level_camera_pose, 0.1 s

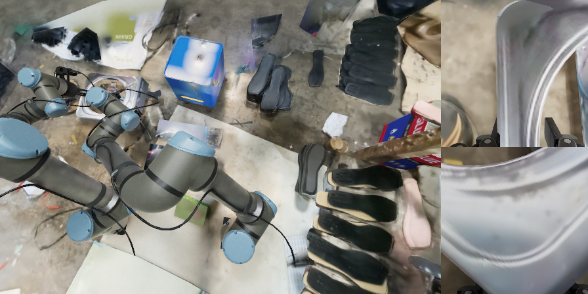R -505 920 358, -6 100 7, 80 0 60, 67. L -768 908 517, 3 95 30, 99 1 -15, 45. Camera 980, -5 97 23, 100 5 0
R374730339494600507580500560067 L308727379503595530599501485045

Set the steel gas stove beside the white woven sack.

R373730340494600508580500560043 L308727379504595529599501485023
